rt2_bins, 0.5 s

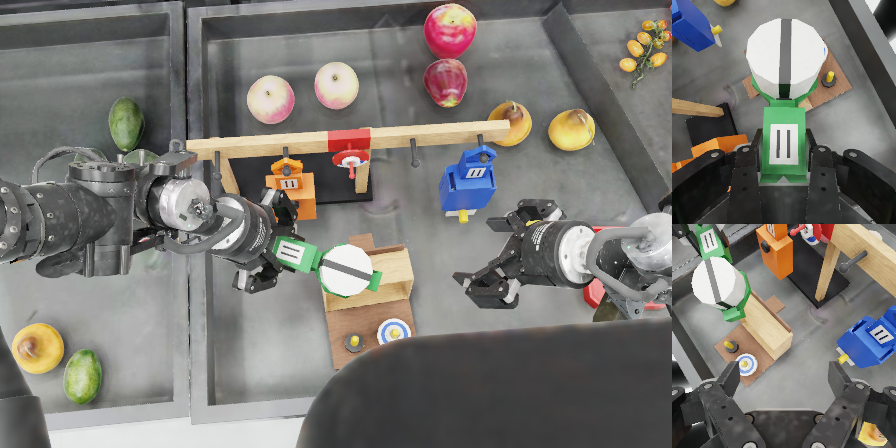R 336 -134 260, 28 49 -83, 83 -56 -6, 85. L 352 106 211, 5 -42 -91, -93 30 -19, 39. Camera 101 48 1053, 33 0 -94, -1 -100 0

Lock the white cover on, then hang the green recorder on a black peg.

0 130 109 128 127 128 127 6 138 144 128 142 89 83 255
